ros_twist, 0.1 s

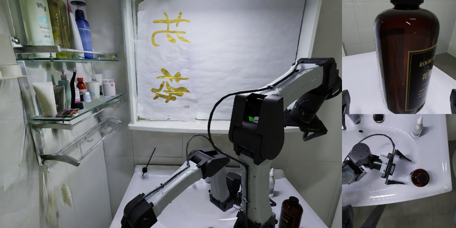R 194 -326 419, 46 -1 -89, -6 -100 -1, 98. L 243 -345 67, -36 -93 -9, -93 36 1, 97. Camera -402 19 665, 96 7 -28, 7 -100 -1

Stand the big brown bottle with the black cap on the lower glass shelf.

right_twist: {linear: {x: 0.000, y: 0.000, z: 0.000}, angular: {x: 0.00, y: 0.00, z: 0.00}}
right_gripper: {position: 0.098}
left_twist: {linear: {x: -0.061, y: -0.123, z: -0.047}, angular: {x: -0.02, y: -0.01, z: -0.06}}
left_gripper: {position: 0.098}
